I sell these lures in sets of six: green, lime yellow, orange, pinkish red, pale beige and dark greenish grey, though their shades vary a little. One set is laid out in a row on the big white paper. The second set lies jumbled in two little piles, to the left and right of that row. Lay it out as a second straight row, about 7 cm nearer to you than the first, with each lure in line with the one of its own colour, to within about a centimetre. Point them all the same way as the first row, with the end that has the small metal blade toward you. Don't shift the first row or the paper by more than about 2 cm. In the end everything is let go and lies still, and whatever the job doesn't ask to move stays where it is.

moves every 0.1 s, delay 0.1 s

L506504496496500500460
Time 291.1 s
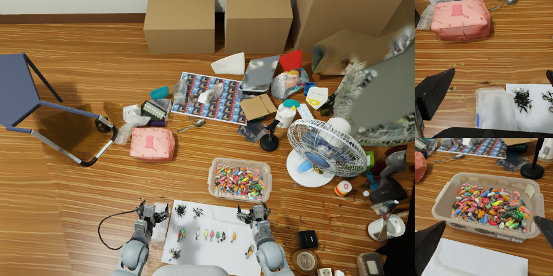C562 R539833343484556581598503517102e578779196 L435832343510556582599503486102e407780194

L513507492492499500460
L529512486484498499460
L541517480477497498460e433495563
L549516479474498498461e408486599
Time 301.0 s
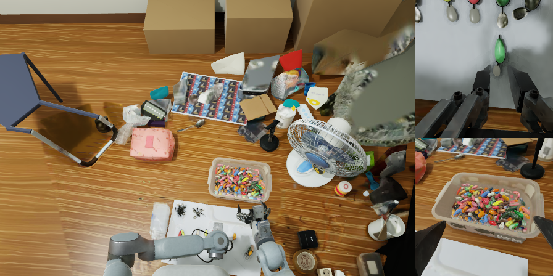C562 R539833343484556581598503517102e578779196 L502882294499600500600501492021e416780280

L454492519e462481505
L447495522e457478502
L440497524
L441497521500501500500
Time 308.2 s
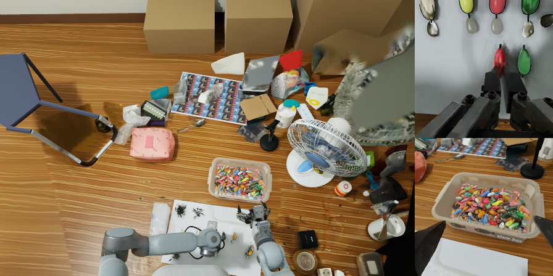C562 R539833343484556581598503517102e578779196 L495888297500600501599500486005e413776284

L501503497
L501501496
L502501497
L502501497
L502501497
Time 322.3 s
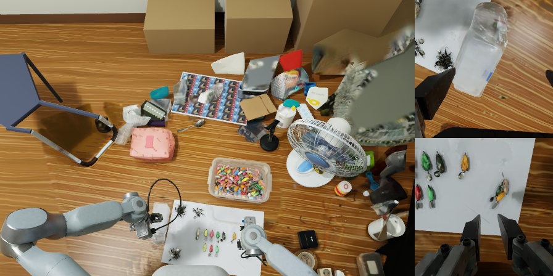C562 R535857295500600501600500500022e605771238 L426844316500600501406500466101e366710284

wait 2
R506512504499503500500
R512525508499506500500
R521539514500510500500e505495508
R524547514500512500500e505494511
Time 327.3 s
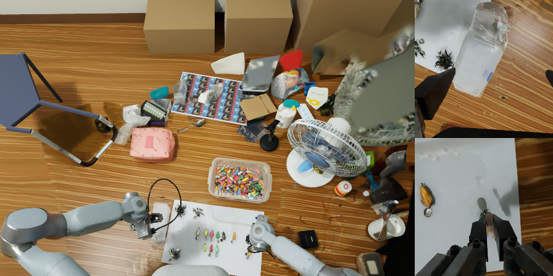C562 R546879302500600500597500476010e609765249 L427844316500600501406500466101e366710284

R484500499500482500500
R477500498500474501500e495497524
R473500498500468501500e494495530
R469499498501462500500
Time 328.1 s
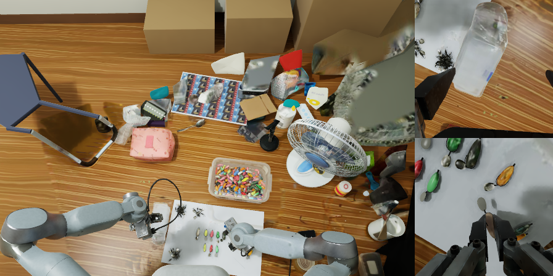C562 R524879300497600499579503561010e599754282 L427844316500600501406500466101e366710284

R474500501501455498500
R474501499501456498500e433465555
R473501500502455498500
R474501500502456498500
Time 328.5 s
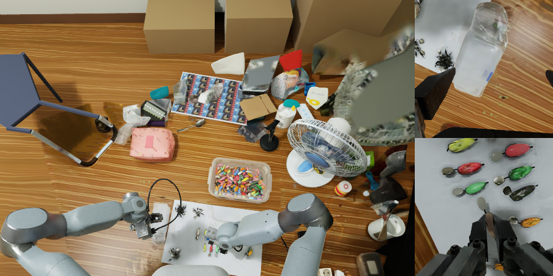C562 R510879299498600499525501597010e576740308 L427844316500600501406500466101e366710284

R472501499501457499500
R470500500501457499500e427474518
R471500501501456499500e430477510
R471501502501456499500
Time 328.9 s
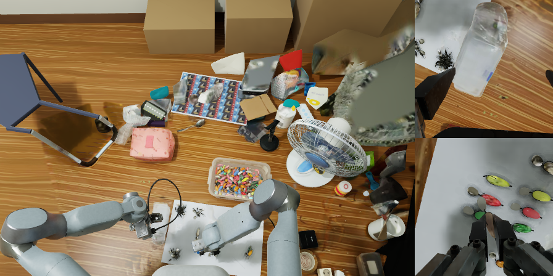C562 R496879298499600499462501592010e551732318 L427844316500600501406500466101e366710284

R471501502502458499500
R470501498501463500500
R470501493499467500500
R475501495499474500500e503524492
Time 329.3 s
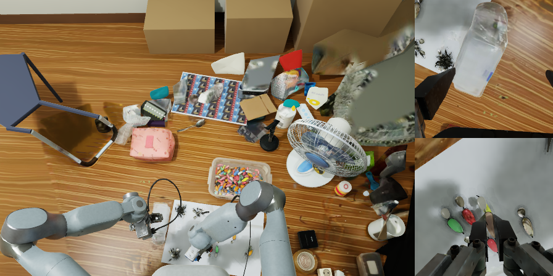C562 R485879299500600500415500553010e541734318 L427844316500600501406500466101e366710284

R479501496499480501500e503521493
R487507496499488501500
R493512498500493500500
R497517499501496499500e504524490
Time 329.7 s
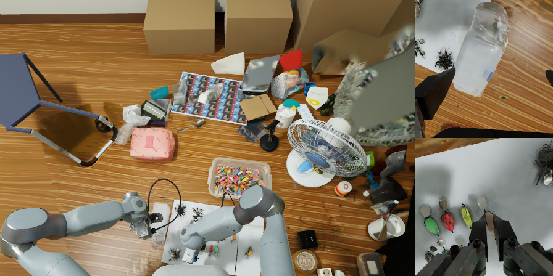C562 R478880298499600500404500529010e542742315 L427844316500600501406500466101e366710284

R498520498e508527488
R500518497
R500514499
R500509501e510518490
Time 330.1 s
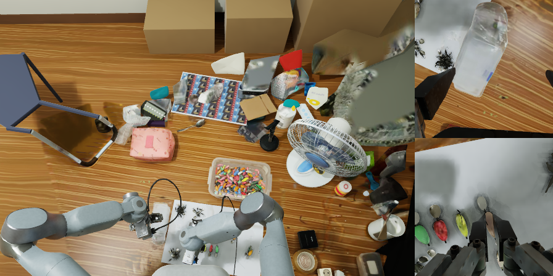C562 R478887298500600500404500528010e543750311 L427844316500600501406500466101e366710284

R499507500e514519489
R500504496
R498501498
hold
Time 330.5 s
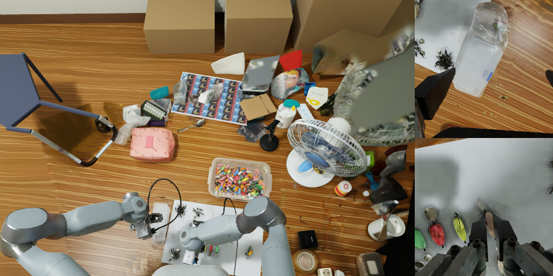C562 R477889298500600500404500527010e546755308 L427844316500600501406500466101e366710284

hold
hold
R501501500500500500512
R500501500500500500512
R500496500500500500509
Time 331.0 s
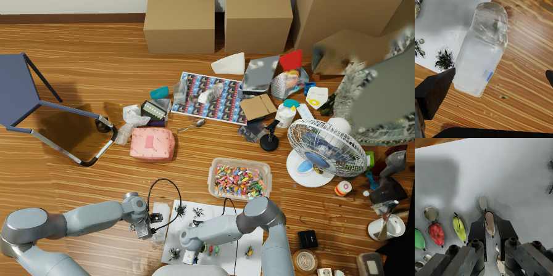C562 R477889298500600500404500527015e546755308 L427844316500600501406500466101e366710284

R500490500e515507495
R500481501e520505496
R499477497
R507480498
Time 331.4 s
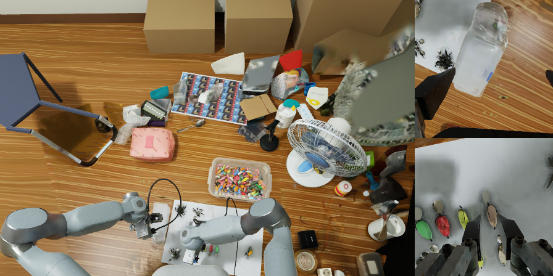C562 R478884298501600500404501527020e552756307 L427844316500600501406500466101e366710284

R518484502500502501500
R537492504500504500500e543497495
R547496504500505500500e551498490
R555500500499506500500
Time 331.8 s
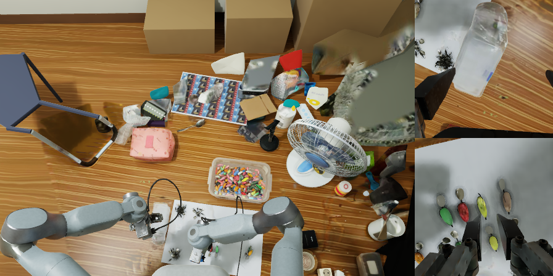C562 R489879299500600501405500531020e563753307 L427844316500600501406500466101e366710284

R554499500499505501500
R557499503500505500500
R558498505500505500500
R557498503500505500500
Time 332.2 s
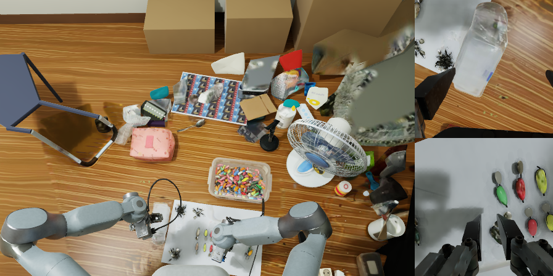C562 R512879299500600500408500539020e583748301 L427844316500600501406500466101e366710284

R557499505500506500500
R552499504500505500500e540485476
R549499505500505500500e536486476
R532499501500504501500
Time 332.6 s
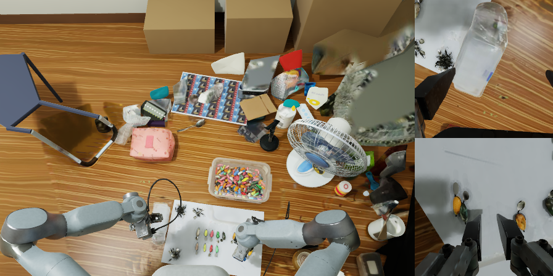C562 R535879301501600500411501545020e599742293 L427844316500600501406500466101e366710284

R520499501
R506499500
R502499501
hold
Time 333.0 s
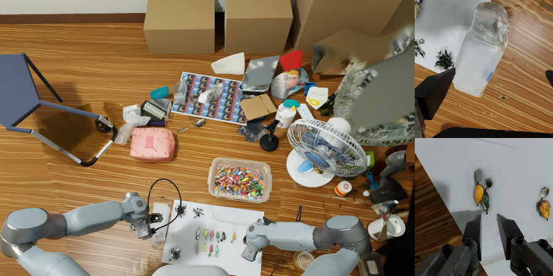C562 R543879300500600499412500548020e605739288 L427844316500600501406500466101e366710284

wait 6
R501506500500496500500
R502511500500491500500
R503517499500490500500
R503519498500492499500
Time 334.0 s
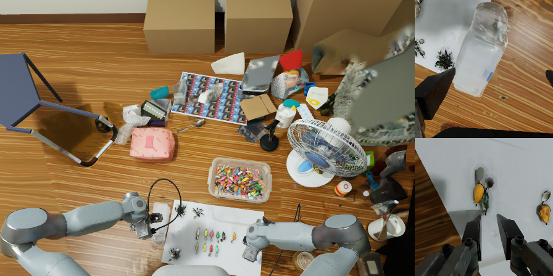C562 R543882301499600500408499540020e604740289 L427844316500600501406500466101e366710284

R503518498500496499500
R501516498
R501511498
R500508498
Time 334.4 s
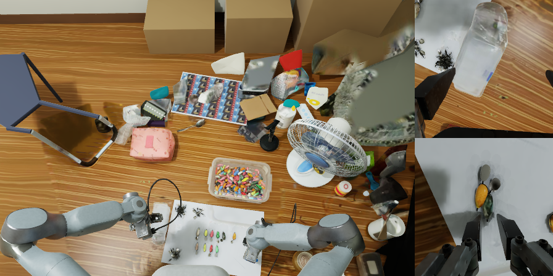C562 R544888301500600501406500535020e601743290 L427844316500600501406500466101e366710284

R500504499
R500502499
R500502499
R500502499
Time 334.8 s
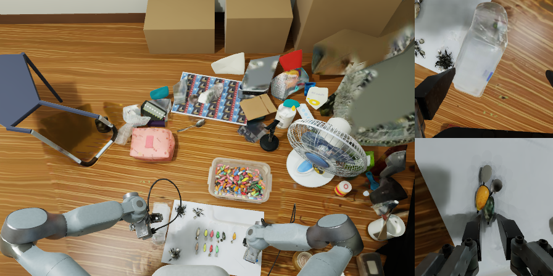C562 R544889301500600500406500535020e601744290 L427844316500600501406500466101e366710284

R499501498
hold
hold
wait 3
R500500500500500500488
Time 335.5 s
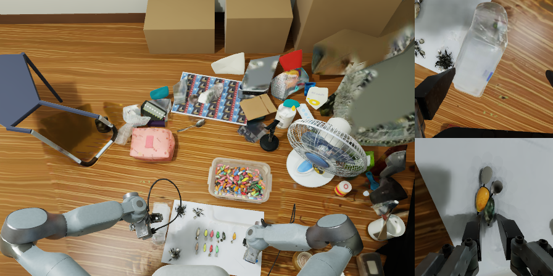C562 R544889300500600500406500535020e601744290 L427844316500600501406500466101e366710284

R501500500500500500488
R501500500500500500491
hold
hold
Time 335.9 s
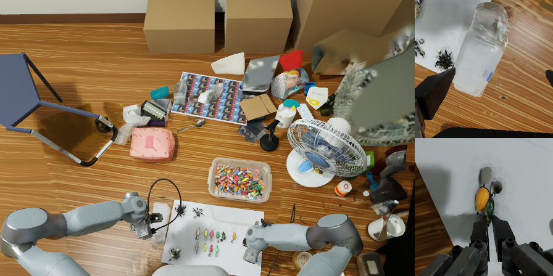C562 R543889300500600500406500535007e601744290 L427844316500600501406500466101e366710284

R500499500
R500494500
R501490501
R501482503
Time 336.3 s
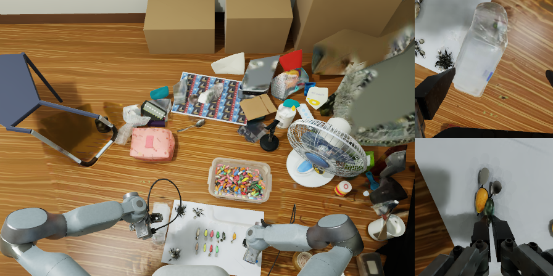C562 R543888300500600500406500535006e601743290 L427844316500600501406500466101e366710284

R500476502
R499478502
R499482502
R500490501
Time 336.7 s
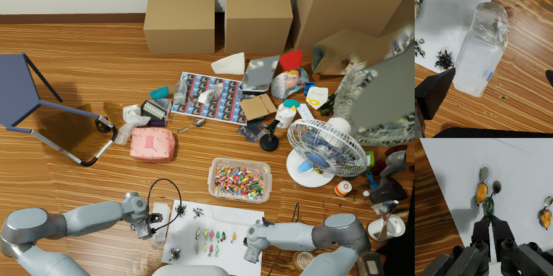C562 R543880300500600500406500535006e604739289 L427844316500600501406500466101e366710284

R500496501
hold
hold
hold
hold
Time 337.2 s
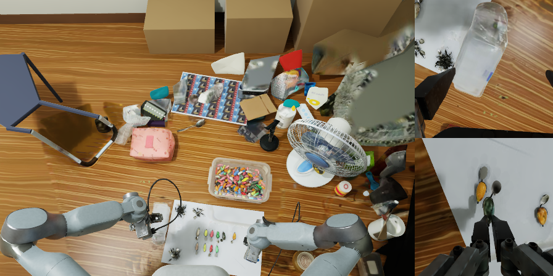C562 R543879300500600500406500535006e605737289 L427844316500600501406500466101e366710284

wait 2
R489500499500497500500
R478501498500494500500
R459501497500489501500
R449501496500486500500
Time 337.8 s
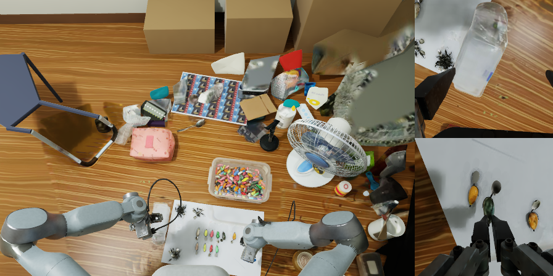C562 R538879300500600500404500530006e601739293 L427844316500600501406500466101e366710284

R443501495500485500500
R444502496500485501500
R456508497500488501500
R468513498500491500500e472519505
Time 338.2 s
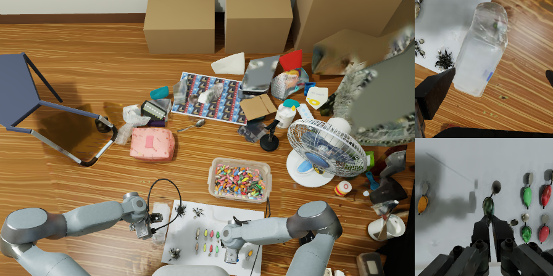C562 R516879299500600500400500510006e586745301 L427844316500600501406500466101e366710284

R485517499500495499500e484518498
R494520500
R500518500
R499515500
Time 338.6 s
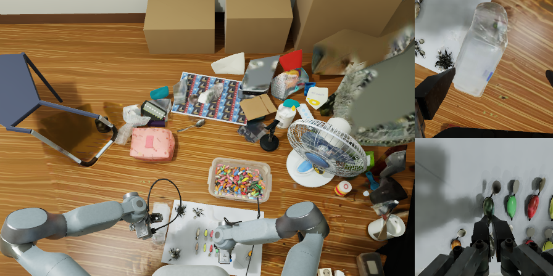C562 R511885299500600500400500504006e579751302 L427844316500600501406500466101e366710284

R498510499
R499507499
R498504499
R498502499
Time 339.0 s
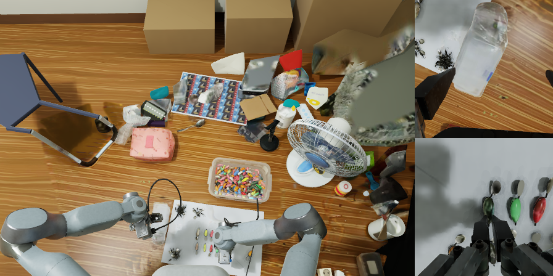C562 R511889299501600500400501504006e578753301 L427844316500600501406500466101e366710284

R498501499
R498501499
R498501499
R498501499
hold
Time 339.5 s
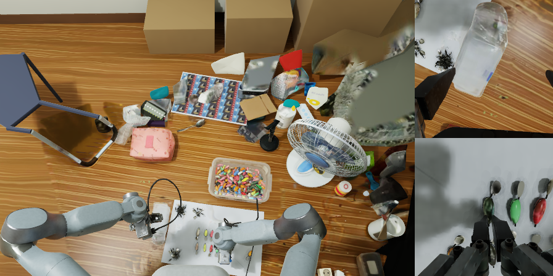C562 R511889299500600500400500504006e578753301 L427844316500600501406500466101e366710284

hold
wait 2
R500500500500500500515
R500500500500500500515
R500495500500500500511
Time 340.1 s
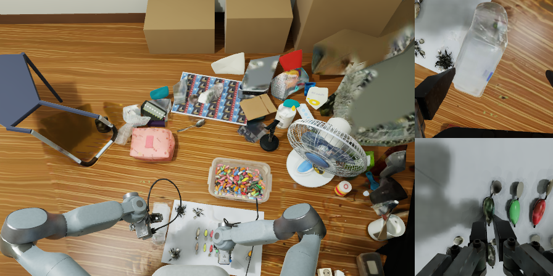C562 R510889298500600500400500504013e578753301 L427844316500600501406500466101e366710284

R500489500
R502481501500501500500
R503476502
R523479499500514500500
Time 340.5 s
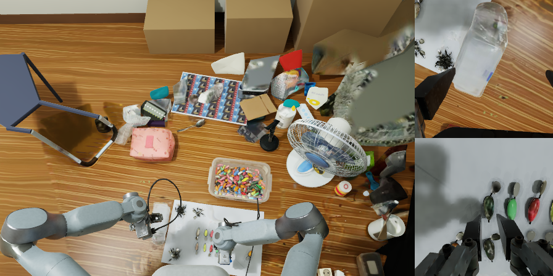C562 R511884298500600500400500504020e581751301 L427844316500600501406500466101e366710284

R543484497500525500500
R561492493500531500500
R561496490500534501500
R553499489499529500500
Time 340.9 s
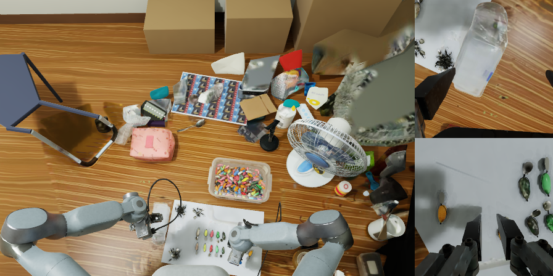C562 R529879297500600501408500539020e597745292 L427844316500600501406500466101e366710284

R542499493499523500500
R520498496499513500500e518498479
R507499498500504500500e507501490
R498499500
